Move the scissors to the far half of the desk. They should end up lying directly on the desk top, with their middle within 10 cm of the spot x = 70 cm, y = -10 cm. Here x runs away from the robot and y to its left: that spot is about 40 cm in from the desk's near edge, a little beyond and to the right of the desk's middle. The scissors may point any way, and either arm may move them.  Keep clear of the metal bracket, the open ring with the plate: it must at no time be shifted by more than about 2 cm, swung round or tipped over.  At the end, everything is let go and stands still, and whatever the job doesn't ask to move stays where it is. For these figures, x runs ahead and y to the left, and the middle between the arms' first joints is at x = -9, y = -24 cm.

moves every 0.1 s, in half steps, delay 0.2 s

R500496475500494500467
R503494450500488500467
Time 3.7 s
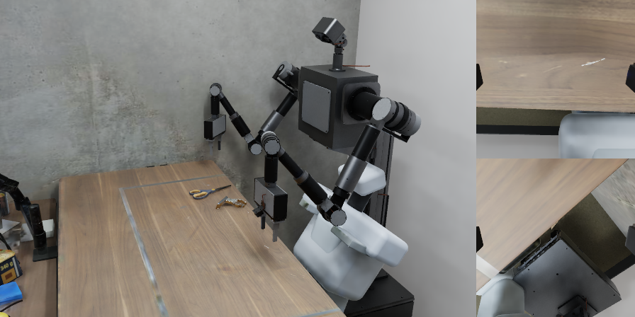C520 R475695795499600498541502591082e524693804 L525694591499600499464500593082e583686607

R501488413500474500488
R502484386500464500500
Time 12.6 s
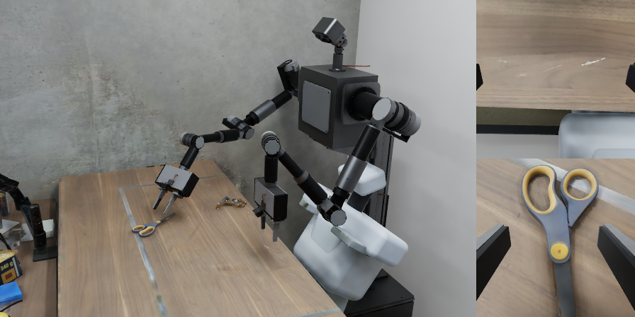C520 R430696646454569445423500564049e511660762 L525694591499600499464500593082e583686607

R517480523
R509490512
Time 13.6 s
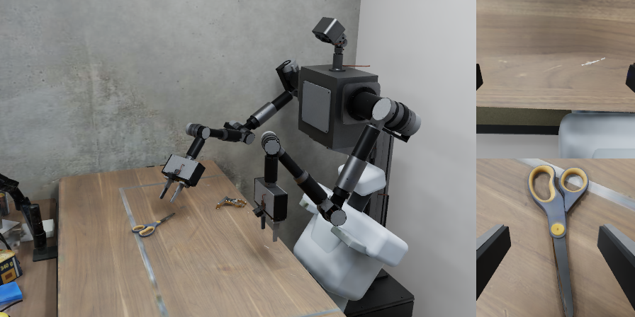C520 R434691651454569445423500564049e512666766 L525694591499600499464500593082e583686607

hold
hold
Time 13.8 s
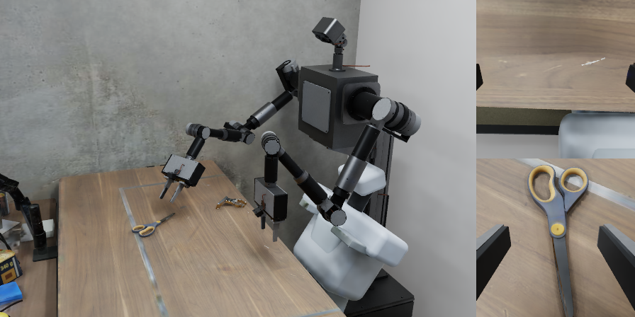C520 R434691651454569445423500564049e512666766 L525694591499600499464500593082e583686607

hold
hold
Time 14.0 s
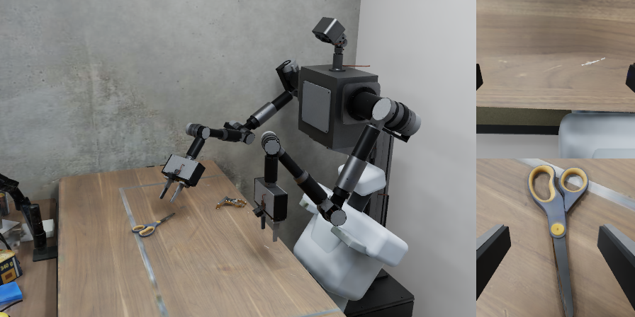C520 R434691651454569445423500564049e512666766 L525694591499600499464500593082e583686607

hold
hold
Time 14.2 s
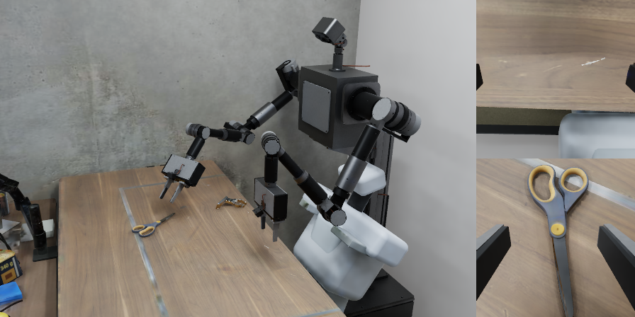C520 R434691651454569445423500564049e512666766 L525694591499600499464500593082e583686607

done
